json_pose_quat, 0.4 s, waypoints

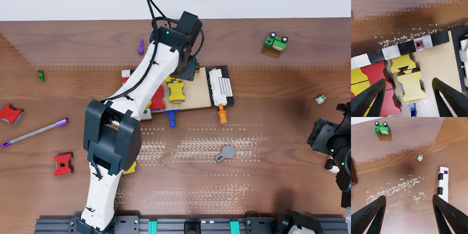R 247 -337 205, 67 -24 -70, -33 -94 1, 62. L 465 43 113, 30 0 -95, -16 -99 -5, 65. Camera 54 30 794, 35 2 -93, 0 -100 -2
{"right": {"position": [0.247, -0.337, 0.205], "rotation": [0.068, 0.909, -0.155, 0.381], "gripper": 0.062}, "left": {"position": [0.465, 0.043, 0.113], "rotation": [0.012, -0.985, 0.084, -0.151], "gripper": 0.065}}

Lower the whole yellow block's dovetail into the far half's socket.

{"right": {"position": [0.247, -0.338, 0.205], "rotation": [0.068, 0.909, -0.156, 0.381]}, "left": {"position": [0.450, 0.022, 0.100], "rotation": [-0.008, -0.953, 0.288, -0.093], "gripper": 0.058}}
